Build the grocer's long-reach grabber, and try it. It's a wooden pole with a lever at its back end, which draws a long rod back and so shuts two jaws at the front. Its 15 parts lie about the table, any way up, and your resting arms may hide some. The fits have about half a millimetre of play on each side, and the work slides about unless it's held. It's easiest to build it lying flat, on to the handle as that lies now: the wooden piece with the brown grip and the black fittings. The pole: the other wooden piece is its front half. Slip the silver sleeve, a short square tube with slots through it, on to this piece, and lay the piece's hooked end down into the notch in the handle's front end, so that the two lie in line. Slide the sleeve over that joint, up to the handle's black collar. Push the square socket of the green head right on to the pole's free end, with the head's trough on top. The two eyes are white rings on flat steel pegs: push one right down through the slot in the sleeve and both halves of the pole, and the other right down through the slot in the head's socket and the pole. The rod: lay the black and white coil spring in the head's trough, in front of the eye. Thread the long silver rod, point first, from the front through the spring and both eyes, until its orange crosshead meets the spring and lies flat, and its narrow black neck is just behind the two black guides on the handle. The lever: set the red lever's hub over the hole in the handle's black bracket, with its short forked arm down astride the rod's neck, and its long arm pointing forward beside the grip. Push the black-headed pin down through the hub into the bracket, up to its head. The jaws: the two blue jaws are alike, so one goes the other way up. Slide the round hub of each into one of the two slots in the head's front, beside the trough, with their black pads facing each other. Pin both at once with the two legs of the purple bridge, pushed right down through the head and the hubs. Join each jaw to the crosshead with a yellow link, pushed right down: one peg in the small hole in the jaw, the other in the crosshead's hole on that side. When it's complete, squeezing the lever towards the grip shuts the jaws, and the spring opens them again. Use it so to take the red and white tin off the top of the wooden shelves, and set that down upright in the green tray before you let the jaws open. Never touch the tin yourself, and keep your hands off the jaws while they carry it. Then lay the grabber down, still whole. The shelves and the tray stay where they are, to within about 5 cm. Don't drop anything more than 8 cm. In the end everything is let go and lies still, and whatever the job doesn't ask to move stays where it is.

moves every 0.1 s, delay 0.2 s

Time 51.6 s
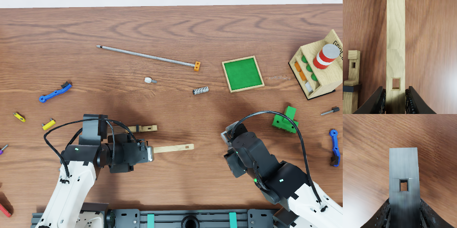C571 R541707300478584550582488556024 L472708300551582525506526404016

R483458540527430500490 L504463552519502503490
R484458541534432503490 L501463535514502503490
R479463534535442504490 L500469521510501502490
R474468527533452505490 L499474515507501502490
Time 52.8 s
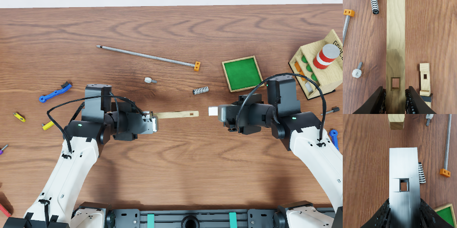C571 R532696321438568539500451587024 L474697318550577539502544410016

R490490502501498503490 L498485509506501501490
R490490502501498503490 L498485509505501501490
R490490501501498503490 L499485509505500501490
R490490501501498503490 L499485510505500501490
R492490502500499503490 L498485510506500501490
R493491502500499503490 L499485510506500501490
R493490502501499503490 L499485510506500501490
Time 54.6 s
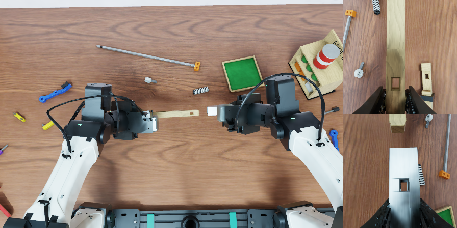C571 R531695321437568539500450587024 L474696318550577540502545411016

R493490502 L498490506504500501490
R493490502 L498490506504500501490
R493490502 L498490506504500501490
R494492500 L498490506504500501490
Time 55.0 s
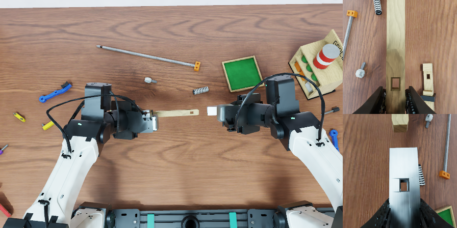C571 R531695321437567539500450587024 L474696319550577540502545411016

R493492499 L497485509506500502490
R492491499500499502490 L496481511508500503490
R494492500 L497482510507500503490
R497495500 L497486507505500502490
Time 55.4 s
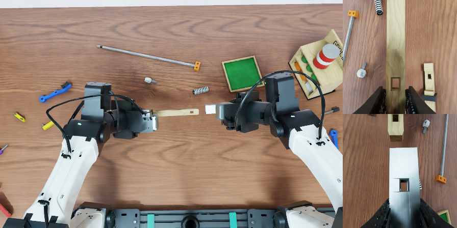C571 R529693321435566538499450586024 L474694320550576542502547412016

R499496500 L498490505504500502490
R499496500 L498492504503500501490
R500498500 L498494502502500501490
R502500500 L499497501501500500490
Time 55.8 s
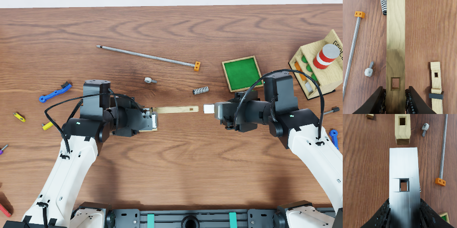C571 R528692321434566537500450587024 L474693321549576543501549413016

R504502500500501499490 L500500500500500500490
R505504500 L500501498499500499490
R505504500
R504504500
R503504499
R503504499
R504504500
R504504500
R504504500
R504504499
R504504500
R504504499
R503504499
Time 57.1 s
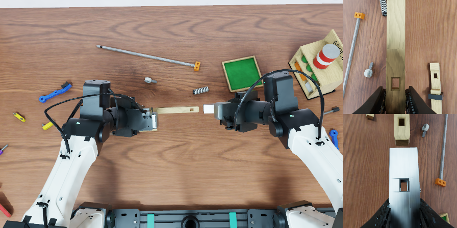C571 R528692321434565538500450587024 L474693320550576542501548412016

R503504499
R504504499
R504504500
R504504500
R504504499
R504504499
R503504499
R503504499
R504504499
R504504500
R504504500
R504504499
R503504499
R503504499
R505506499
R507507499501502498490
R506507499
R506508498
R506509497
R506509497
R505507497
R503505497499501499490
R504505497
R504505498
R504505498
R504505497
R504505498
R504505498
R505505498
R505505498
R504505498
R504505497
R504505497
R504505497
R504505498
R504505498
R504505498
R504505498
R505505498
R504505497
R503505497
R503505497
R503505497
R503505497
R503505497
R503504498
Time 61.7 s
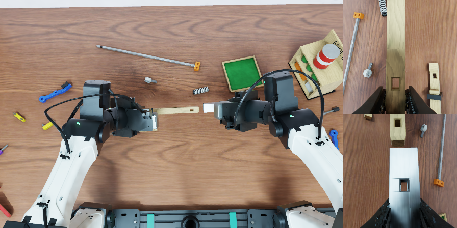C571 R528692321434565538500449586024 L474693320550576542501548412016

R503502499
R502500500
R502499501
R502498501
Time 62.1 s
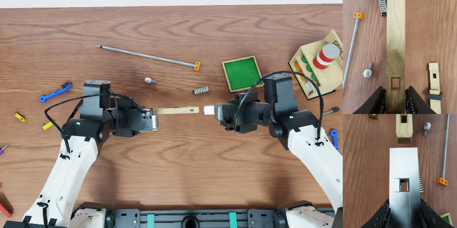C571 R528693321435566537500451587024 L474693320550576542501548412016

R501498501
R500498501
R500498501
R497497501
R495497501501500499490
R494496502
R492495502
R492495502502500499490
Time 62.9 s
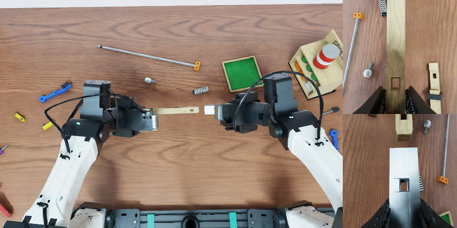C571 R529694321436567538500451587024 L474693320550576542501548412016

R493494503
R494494504
R495493504
R496493503
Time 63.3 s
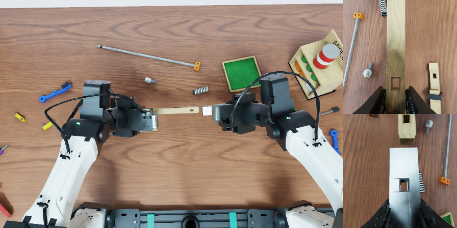C571 R527694321437568538500451587024 L474693320550576542501548412016

R496493503
R496493503
R496493503
R495493503
R496493503
R496493503
R497493503
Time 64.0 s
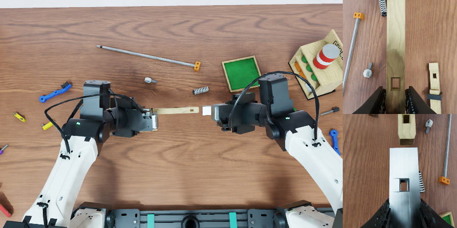C571 R527694321437568538500451587024 L474693320550576542501548412016

R497493503
R497493503
R497493503
R497493503
R497493503
R497493504
R498493504
R499495503
R500496502
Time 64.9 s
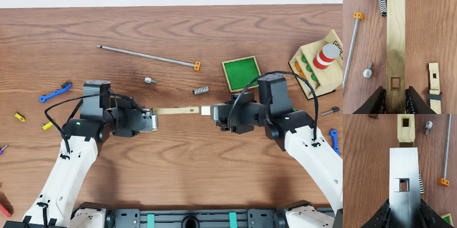C571 R526693321437567538499450587024 L474693320550576542501548412016

R499496502
R499496502
R500497502
R500497502
R500497502
R500497502
R499497502
R499497501
R499498501
R498498500
R498499500
R499500500499500500490
R499500500
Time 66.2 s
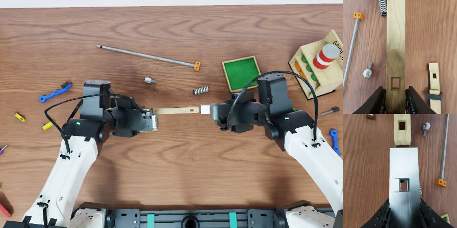C571 R526693321436567539499449586024 L474693320550576542501548412016

hold
hold
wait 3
R501502499
R501502499
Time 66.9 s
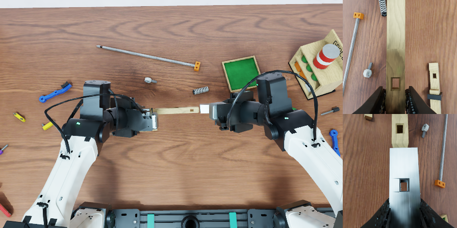C571 R526692321436567539500449586024 L474693320550576542501548412016

hold
R500502500
R500502500
R500503499
R500504499
R500504499
R500504499
R500504499
R500504499
R500504499
R500504499
R501505498
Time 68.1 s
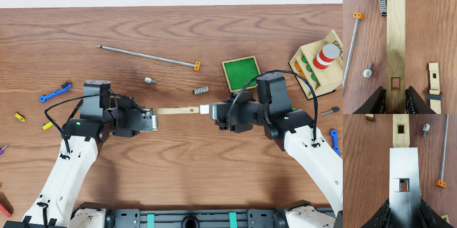C571 R525692321436567539500449586024 L474693320550576542501548412016

R501505498
R501505497
R501505497
R501505497
R501505497
R501505497
R501505497
R501504498
R501503499
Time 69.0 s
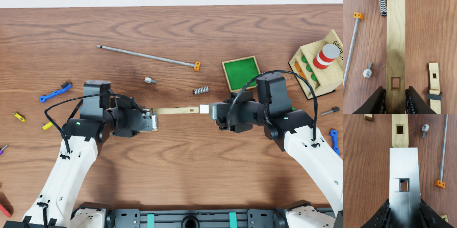C571 R525693321436567539500450586024 L474693320550576542501548412016

R500502500
R500502499
R501502499
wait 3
R499501500499500500509
hold
R497500500
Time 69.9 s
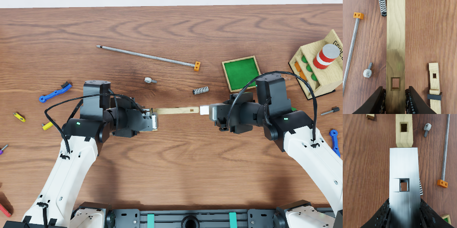C571 R526693321437567538499450587024 L474693320550576542501548412016

R495499501
R493499501
R492498502
R491498501
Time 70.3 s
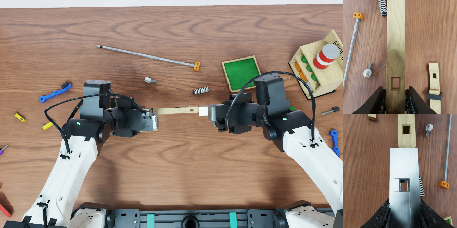C571 R525694320437568538499451587024 L474693320550576542501548412016

R489497501
R490497500
R489497500
R489497501
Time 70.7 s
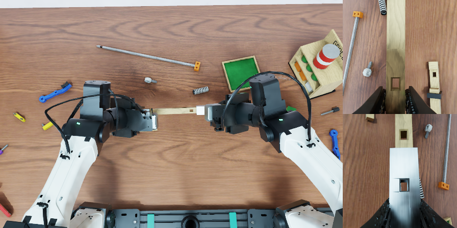C571 R522694321437568538500451587024 L474693320549576542500548412016

R489497501
R489496501
R488496501 L501499501
R489496501 L501499501
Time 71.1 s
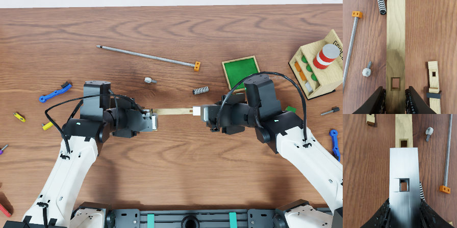C571 R520694320437568538500451587024 L474693320549576542500548412016

R488496502 L501498501
R488495502 L502498501
R488495502 L502498501
R488494502 L502498501
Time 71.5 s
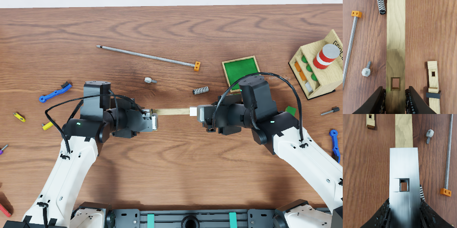C571 R518695320437568538500451587024 L474694320549576542500548412016

R487495502 L502498502
R487494502501499501500 L502497502
R486494502 L502497502
R484492501501498502500 L503497501
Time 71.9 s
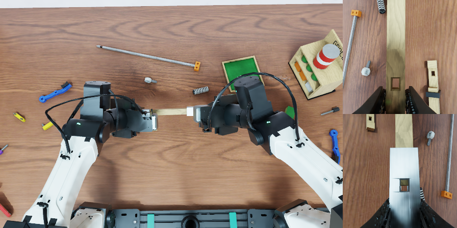C571 R516695320438568539500451587024 L473694320548577542500548412016

R483492500501497503500 L503497501
R481491500501497503500 L504496501
R480490499501496503500 L505496501
R480490498500496503500 L505496501
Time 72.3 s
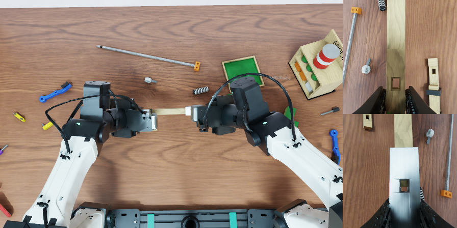C571 R515696321440569541502450587024 L473694320547577543501548412016

R484492500500497503500 L503497502
R484492501500498502500 L502497502
R485493501 L501497502
R485493501 L501497502
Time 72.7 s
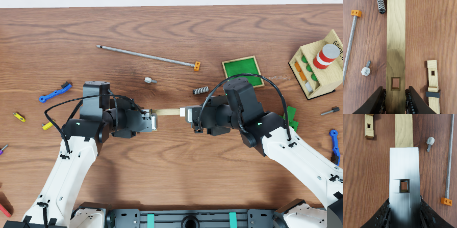C571 R511695320438568539500450587024 L473694320549577542500548412016

R486493502 L502497502
R486493502 L502497502
R486493502 L502497502
R485493502 L501497502
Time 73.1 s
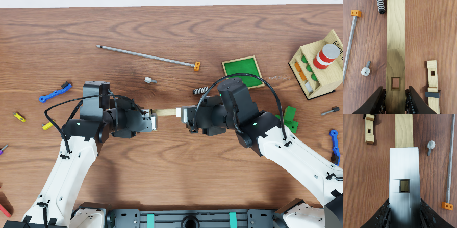C571 R508695320438568539500450587024 L473694320549577542500548412016

R486493501 L501497502
R487493501 L502497502
R488492502 L502497502
R489493502 L501497503
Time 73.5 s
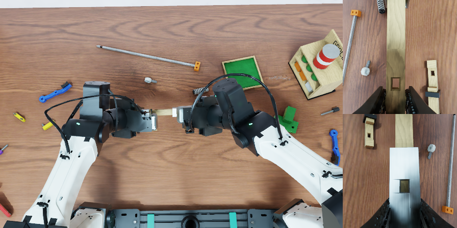C571 R506695320438568539500450587024 L473694320549577542500548412016

R491493502 L501497503
R493493502 L502497502
R493493502 L502497502
R493493502 L501497503
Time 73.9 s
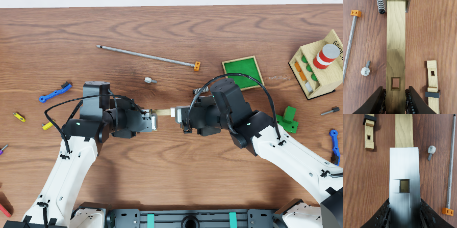C571 R505695320438568539500450587024 L473694320549577542500548412016

R493493502 L501497503
R493493502 L502497502
R494493502 L502497502
R496493502 L501497502
R497494501 L501497502
R497494501 L501497502
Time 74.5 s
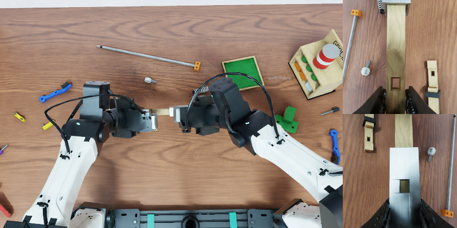C571 R504695320438568539500451587024 L473694320549576542501548412016

R497494500 L502497502
R497494501 L502497502
R497494501 L502497502
R497494501 L501497502
R497494501 L501497502
R497494501 L501497502
R497494501 L501497502
R497495500 L501497502
R498495500 L501498502
R498496500 L501498501
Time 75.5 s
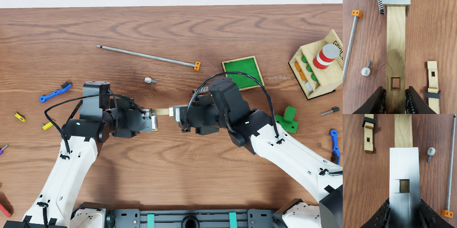C571 R504694320438568538500451587024 L474694320549576542501548412016

R498496500 L501498501
R498496500 L501498501
R498496500 L501498501
R498496500 L501498502
R498496500 L500498502
R497497500 L500498502
R496497500 L500498502
R496497500 L500499501
R497497500 L500499502
R497498500 L500499502
R498498500 L499499502
